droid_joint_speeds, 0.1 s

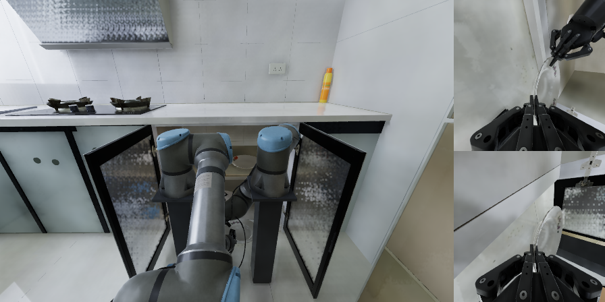R joints -33 -245 41 58 -98 -97, 221 -15 -684, -55 -64 -54, -20 -52 83, 4. L joints -89 20 108 2 68 -74, 84 -47 -658, 63 -34 -70, 66 -25 71, 4. Camera -559 -12 146, 93 0 -38, 0 -100 -1

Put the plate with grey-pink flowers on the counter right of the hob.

[0.00, 0.00, 0.00, 0.00, 0.00, 0.00, 0.77, 0.00, 0.00, 0.00, 0.00, 0.00, 0.00, 1.00]
